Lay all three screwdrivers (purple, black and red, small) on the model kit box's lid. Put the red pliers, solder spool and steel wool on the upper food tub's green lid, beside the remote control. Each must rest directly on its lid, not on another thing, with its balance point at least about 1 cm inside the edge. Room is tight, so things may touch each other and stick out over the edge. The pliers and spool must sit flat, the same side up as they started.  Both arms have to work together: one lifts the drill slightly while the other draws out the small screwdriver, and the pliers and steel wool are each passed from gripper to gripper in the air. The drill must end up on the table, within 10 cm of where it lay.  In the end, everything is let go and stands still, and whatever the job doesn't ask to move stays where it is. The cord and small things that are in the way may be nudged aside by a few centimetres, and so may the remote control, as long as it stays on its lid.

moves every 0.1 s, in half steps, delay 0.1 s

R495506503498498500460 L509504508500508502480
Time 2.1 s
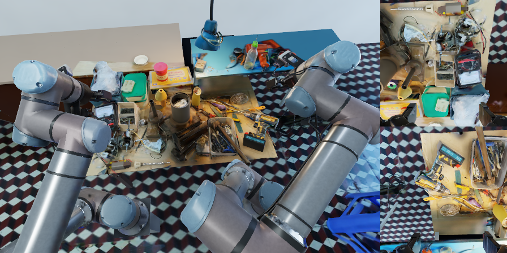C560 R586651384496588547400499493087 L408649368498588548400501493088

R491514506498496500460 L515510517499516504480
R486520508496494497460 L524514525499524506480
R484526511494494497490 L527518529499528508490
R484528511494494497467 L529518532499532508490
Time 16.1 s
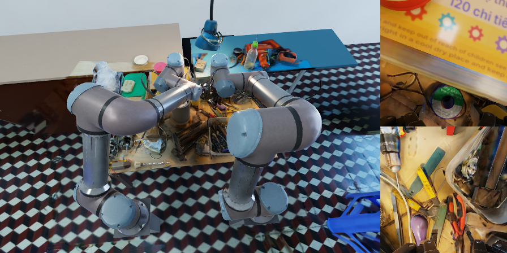C560 R534726416506600495432500427040 L481737442503600508587493549068

L502532502
L502524502
L502522502
L500520502
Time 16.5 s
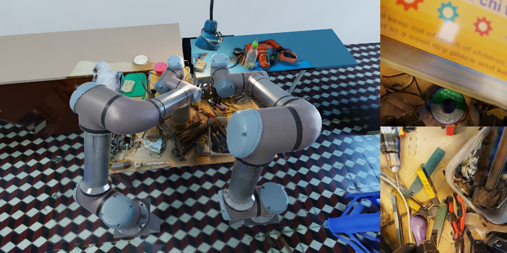C560 R534726416506600495432500427040 L482741442503600508587493549068

L500520502
L500518502
L500518502
L500516500
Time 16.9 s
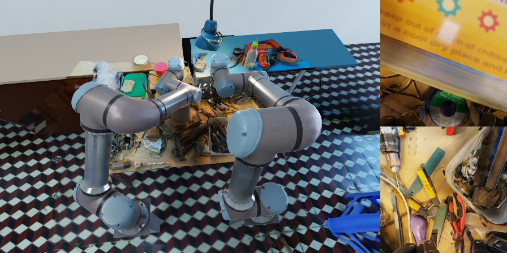C560 R534726416506600495432500427040 L482744443503600508587493549068

L500514500
L500512500
L500512500
L500510502
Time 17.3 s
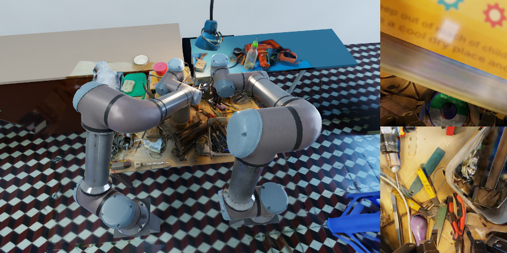C560 R534726416506600495432500427040 L482745443503600508587493549068

L500510502
L500510502
L500508502
L500508500
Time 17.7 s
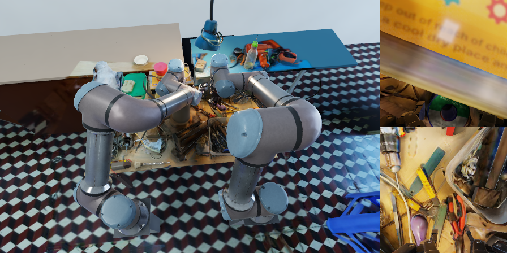C560 R534726416506600495432500427040 L482747443503600508587493549068

L500508500
L500508500
L500508500
L500508502
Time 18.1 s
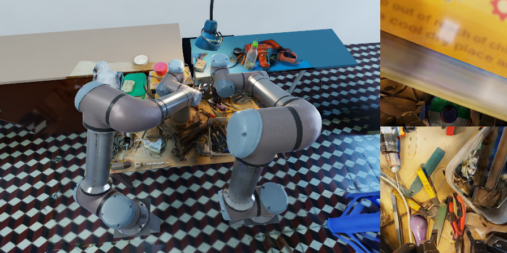C560 R534726416506600495432500427040 L482748443503600508587493549068

L500508502
L500508502
L500506500
hold
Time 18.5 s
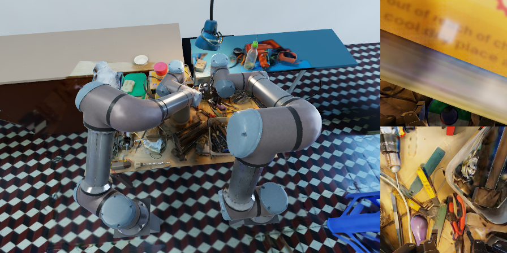C560 R534726416506600495432500427040 L482749443503600508587493549068

hold
hold
hold
L500500500500500500460
L500500502500500500460
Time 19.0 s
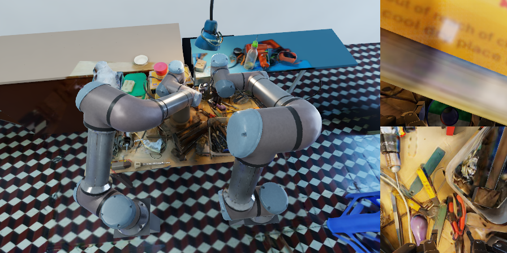C560 R534726416506600495432500427040 L482749443503600508587493549068

L500500502500500500460
hold
L500498502500500500460
L500498500500500500460
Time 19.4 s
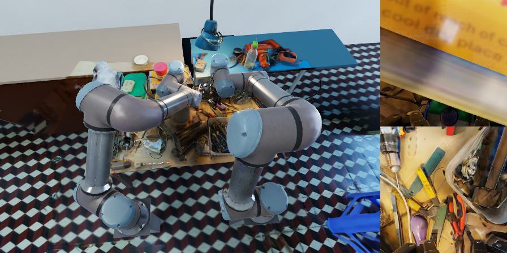C560 R534726416506600495432500427040 L482749443503600508587493549058

L500498500500500500460
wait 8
L500486500
L500474500
L500464498
L500452500
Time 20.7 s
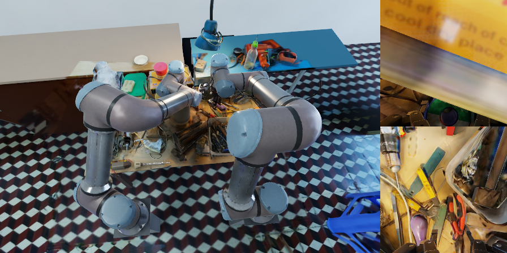C560 R534726416506600495432500427040 L482748443503600507587494549058

L500450498
L500446498
L500446498
L500446498
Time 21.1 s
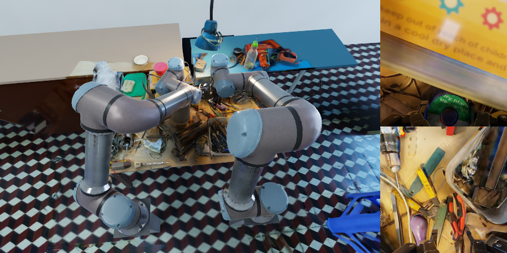C560 R534726416506600495432500427040 L481743442503600507587494549058

L500454500
L500454500
L500454500
L500452498
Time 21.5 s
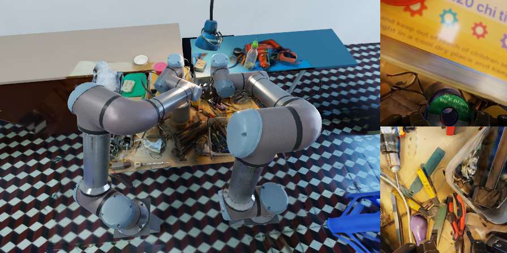C560 R534726416506600495432500427040 L481738442503600507587494549058

L500448498
L500448498
L500446498
L500446498
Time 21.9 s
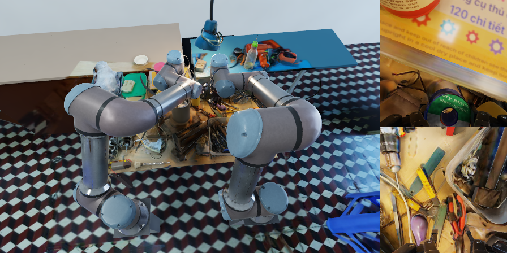C560 R534726416506600495432500427040 L481732441503600507587494549058

L500446498
L500454498
L500454498
L500454498
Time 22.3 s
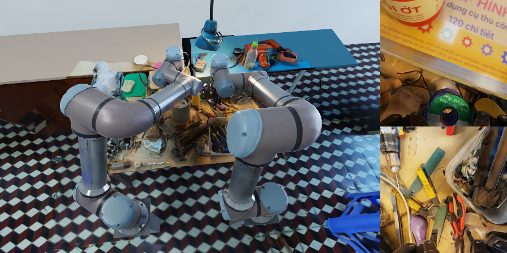C560 R534726416506600495432500427040 L481727441503600507587494549058

L500452498
L500448498
L500446498
L500446498
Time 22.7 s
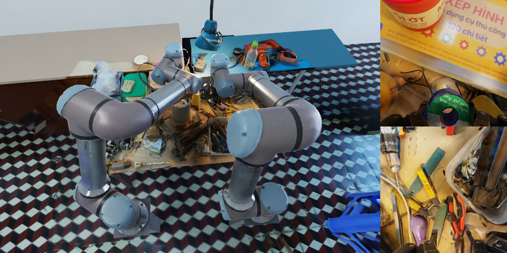C560 R534726416506600495432500427040 L481721441503600507587494549058

L500446498
L500446498
L500454498
L498454498
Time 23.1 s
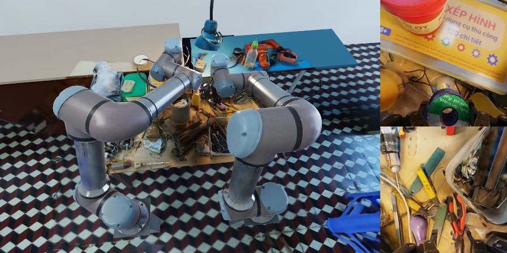C560 R534726416506600495432500427040 L480716440503600507587494549058

L498454498
L496452497
L496450499
L490452500
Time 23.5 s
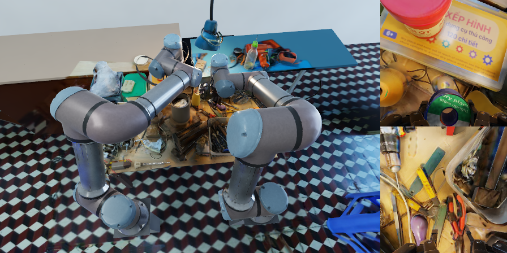C560 R534726416506600495432500427040 L480711440503600507587494549058

L484452501502498500490
L480456500
L473462501
L467466504500496500490
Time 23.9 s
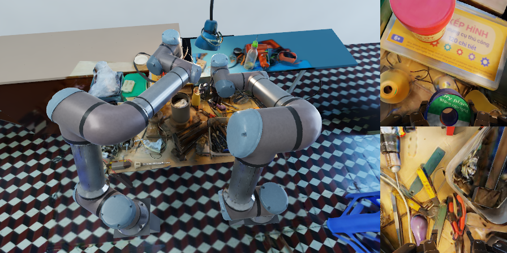C560 R534726416506600495432500427040 L479706440503600508587494550058

L460470505
L467478504
L464484506500496498490
L462488506
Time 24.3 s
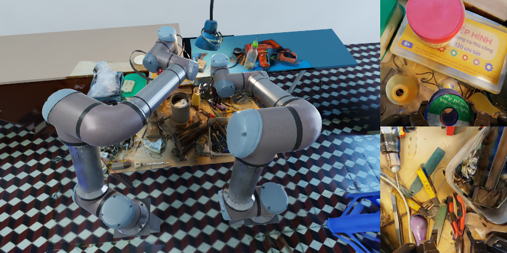C560 R534726416506600495432500427040 L474702440503600507586494551058

L458490507
L454492506502496500490
L452496506
L450496505502496500490
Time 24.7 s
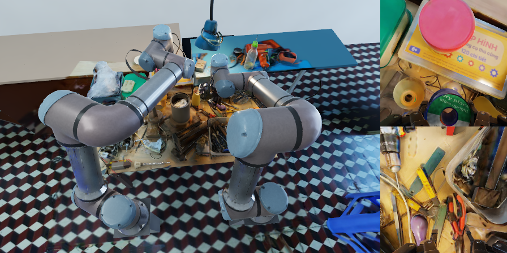C560 R534726416506600495432500427040 L470701441503600508585494552058

L450496507
L456496507500496500490
L456496507
L456498507500496500490
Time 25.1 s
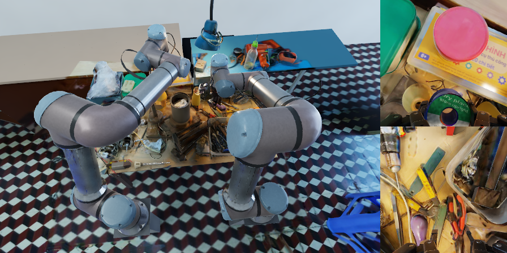C560 R534726416506600495432500427040 L464701441502600508584494554058

L454498508500494500490
L452496510
L452496510
L452496510502496498490
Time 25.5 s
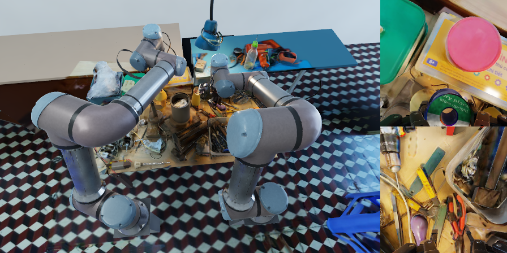C560 R534726416506600495432500427040 L458701442502600508583494555058

L452496510
L452498510502496498490
L460498507
R496504501 L460498507500496500490
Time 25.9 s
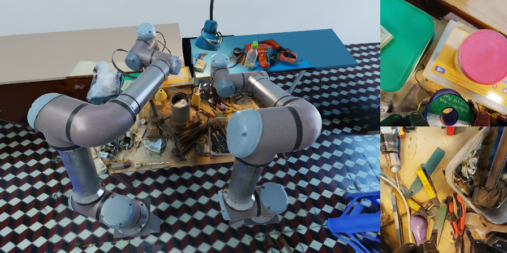C560 R534726416506600495432500427040 L453701443502600508582494556058

R493506503 L460498509
R489510502 L457498511500496500490
R487512504 L455498514
R485514505 L453500516500494500490
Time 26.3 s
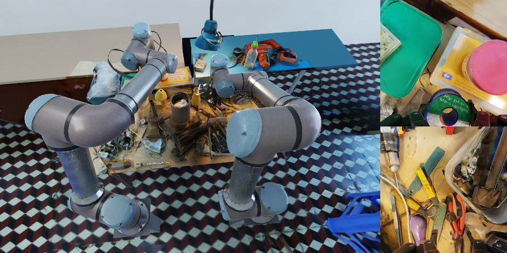C560 R534727416507600494432500427040 L448701444502600508581493558057

R483514505 L453500516
R483514507 L453500516
R483514507 L453500516500496500490
R485512505 L461500513
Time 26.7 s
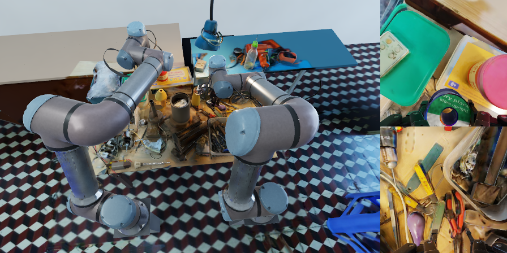C560 R532729417507600494432500427040 L442701446502600508580494560057

R485512505 L463500514500496500490
R485512505 L463500516
R485512505 L460500517500496500490
R485514505 L458500519
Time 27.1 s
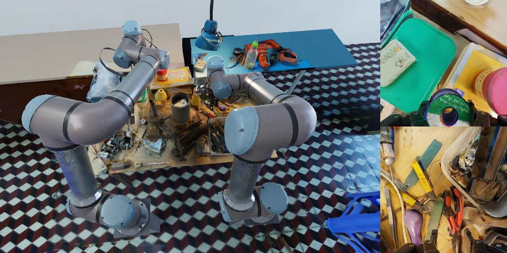C560 R530730417507600494432500427040 L437701447502600508579494561057

R483514505 L456500521500496500490
R483514505 L455500523500494500490
R483514507 L453500522
R483514507 L453500522
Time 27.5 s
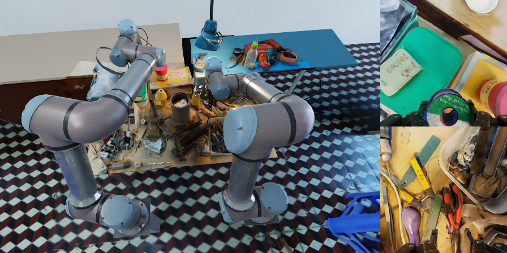C560 R528732418507600494432500427040 L432700449502600508578494562057

R485512505 L462500518
R485512505 L462500518500496498490
R487512504 L464500520
R485514505 L462500522500496498490
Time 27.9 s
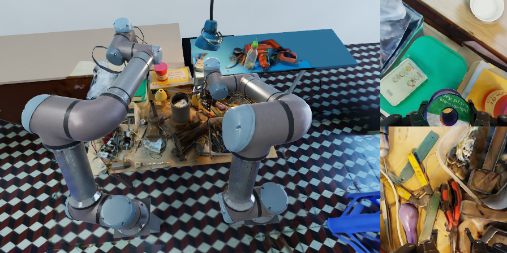C560 R527734418507600494432500427040 L427700452502600508577494564057

R485516505 L459500523
R485516505 L457498523500496500490
R485516505 L457498525
R487512504 L464500520
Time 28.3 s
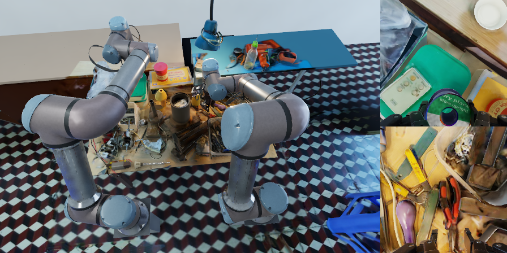C560 R525735418507600494432500427040 L422700454502600508576493565057

R491514503 L464500520500496500490
R493516503 L464500520
R496518501 L460500521500494500490
R498520500 L457500523
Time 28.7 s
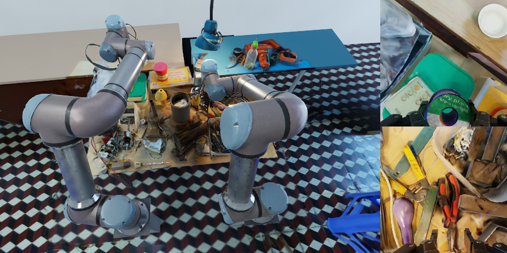C560 R524737419507600495432500427040 L418700456502600508575493566057

R498524498 L457500525
R498524498 L457500525500496500490
R498524498 L457500525
R498520498 L464500522500496500490
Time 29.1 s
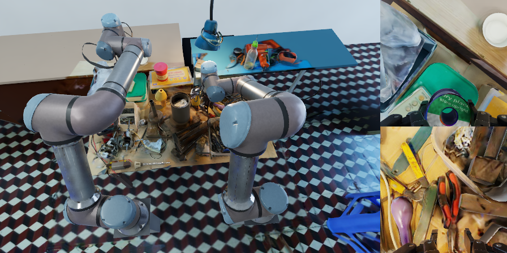C560 R524739419507600495432501427040 L413700459501600508574493567057

R498520498 L464504520
R498522498 L464508522500496500490
R500522498 L462512522
R500520498 L464512520500496500490
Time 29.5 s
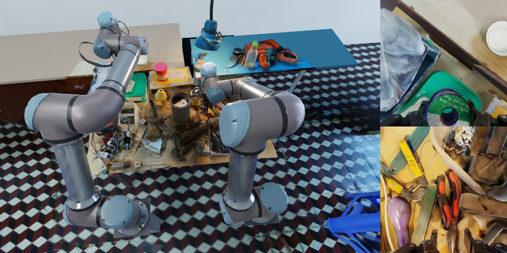C560 R524741419507600495432501427040 L409700461501600508573493568057

R500520498 L466518518
R500520498 L471522517
R500520498 L475524514
R500518498 L482526511
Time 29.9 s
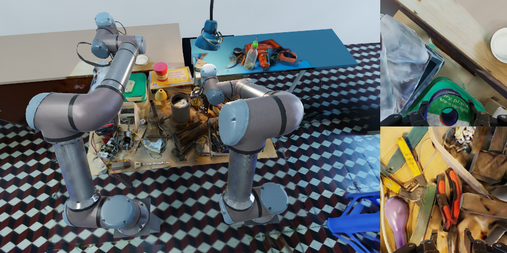C560 R524744419507600495432501427040 L404702464501600508572494570057

R500518498 L488528510502498500490
R500516498 L491530506
R500516498 L493532505
R500516498 L495532503
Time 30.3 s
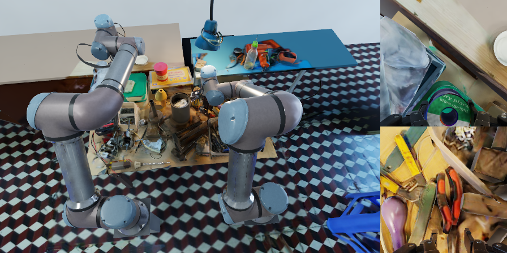C560 R524746419507600495432501427040 L402704465501600509571493570057

R502514498 L495530503
R502512498 L498524502
R502510498 L498522502
R500510498 L498520502
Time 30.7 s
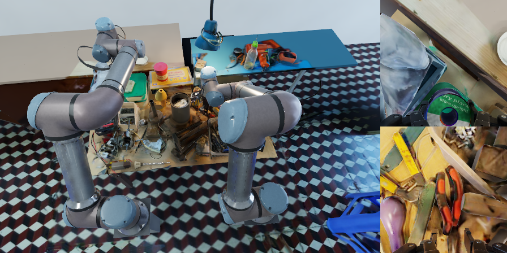C560 R524747419507600495432501427040 L402707465501600509571493570057

R500510498 L498520502
R500508498 L498518500
R500508498 L500518500
R500508498 L500516500
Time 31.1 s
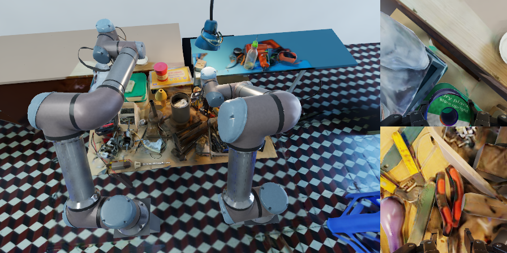C560 R524748419507600495432501427040 L402709465501600509571493570057

R500508498 L500516500
R500508498 L500514502
R500506498 L500514502
R500506498 L500514502
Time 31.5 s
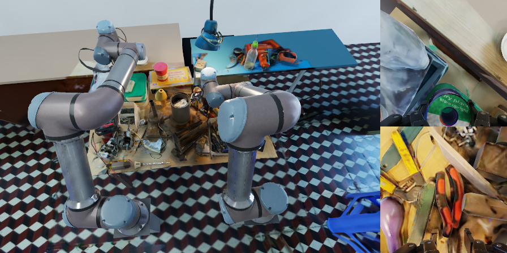C560 R524749419507600495432501427040 L402711465501600509571493570057

R500506498 L500514500
R500506498 L500512500
R500506498 L500512500
R500506498 L500512500
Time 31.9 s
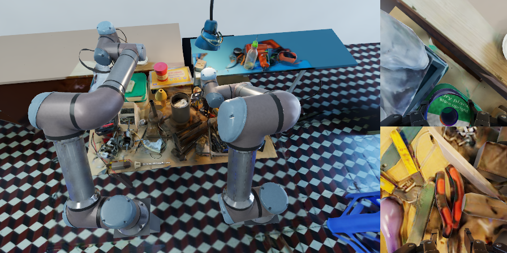C560 R524749418507600495432501427040 L402712465501600509571493570057

R500506498 L500512502
R500506498 L500512502
R500504500 L500512502
R500504500 L500512500
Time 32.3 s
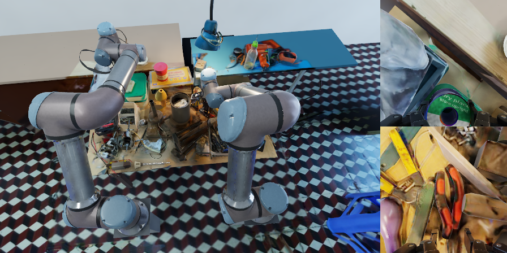C560 R524750418507600495432501427040 L402713465501600509571493570057

L500510500
L500508500
L500506500
L500506500
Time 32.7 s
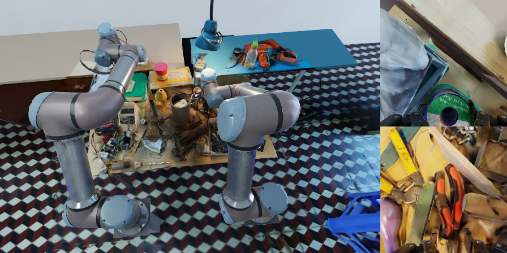C560 R524750418507600495432501427040 L402713465501600509571493570057

L500504502
hold
hold
hold
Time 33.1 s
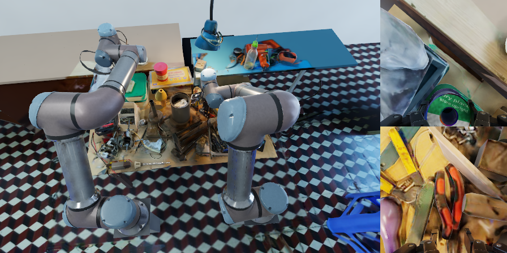C560 R524750418506600495432500427040 L402714465501600509571493570057

hold
hold
R502500500498500500460 L500498500500500500514
R500500500498500500460 L500500500500500500511
R500500500498500500460 L500500500500500500511
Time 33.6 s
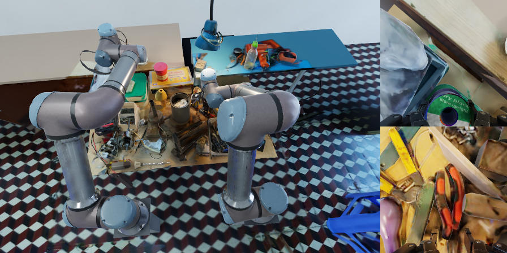C560 R524750418507600494432500427040 L402714465501600509571493570057

L500500500500500500511
R500498500500500500474 L500500500500500500511
R500498500500500500474
R500498500500500500474
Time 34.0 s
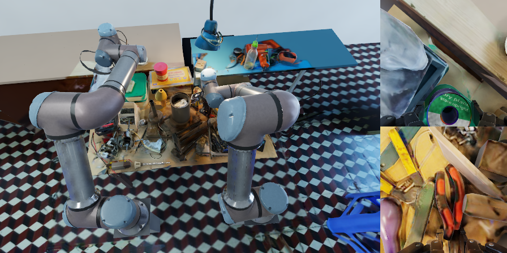C560 R524750418507600494432500427026 L402714465501600509571493570068

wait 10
R494484509502502500490 L500472498
R491468517502506500490 L500442498
R490462521500510500490 L505432495500496498500
R492462523500514500490 L510424492501494496500
R496466522500514500490 L519436485501490494500
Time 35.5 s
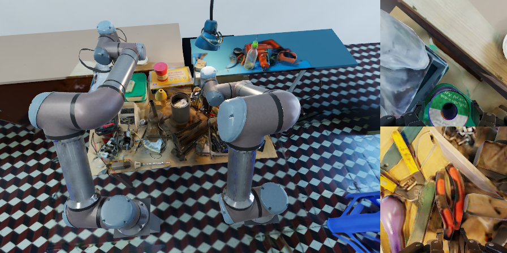C560 R523747420506600494430500428026 L402710465501600508571494570068

R499470520500516500490 L526450480499488492500
R499476516500514500490 L528462479499488492500
R501476516500514500490 L532472477499486492500
R500476514500514500490 L533480473500484490500
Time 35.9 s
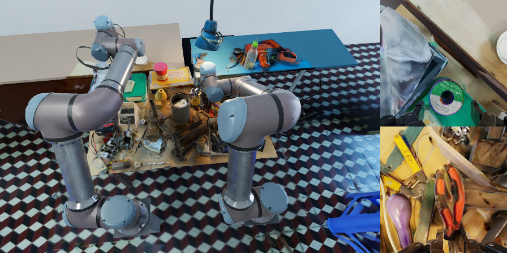C560 R523743422506600494426500433026 L404704463503600508567492574068

R500476514500516500490 L536486470500484490500
R500474514500516500490 L538488468500482490500
R500474514500516500490 L538488470502482490500
R498474510500516500490 L538488470502482490500
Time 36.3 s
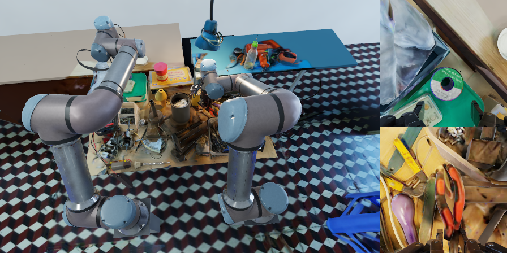C560 R523740424506600494422500437026 L408703459507599508562490578068

R497474506500514500490 L540490470500482488500
R496472501500514500490 L540490468500482488500
R494472499500514500490 L540490468500482488500
R494478499498512500490 L533490475499486492500
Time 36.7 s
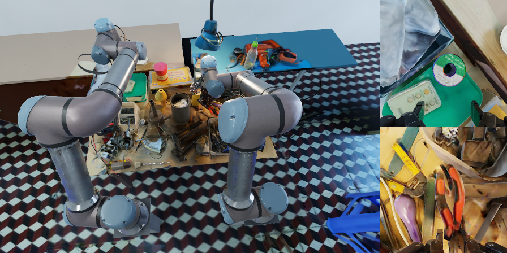C560 R522737425505600493419500442026 L413702456511599508555487583068

R492478497498510500490 L533490475501486492500
R491478492498508500490 L533490475501484492500
R490476490500508500490 L535490472500484490500
R488476488500508500490 L538490470500482490500
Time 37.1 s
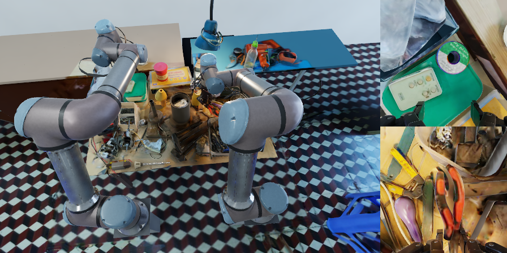C560 R522734425505600493416500446026 L416702453513599509549485586068

R488474488500510500490 L538490468500482488500
R486474487500510500490 L540490468500482488500
R490480488500508500490 L533490475502484490500
R490480488500508500490 L533490475502484490500
